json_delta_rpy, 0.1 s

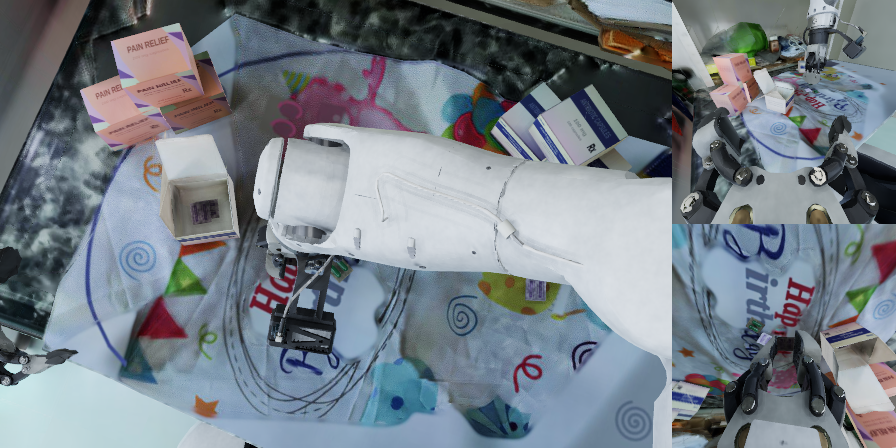R 340 48 67, -14 12 -98, 7 99 11, 23. L 270 316 124, 62 -78 6, -78 -62 0, 120. Camera 217 -8 921, 20 1 -98, 7 -100 0

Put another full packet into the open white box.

{"right": {"position": {"x": -0.9, "y": 0.0, "z": 5.9}, "rotation": {"roll": 0.4, "pitch": 1.0, "yaw": -3.8}, "grip": 0.00}}
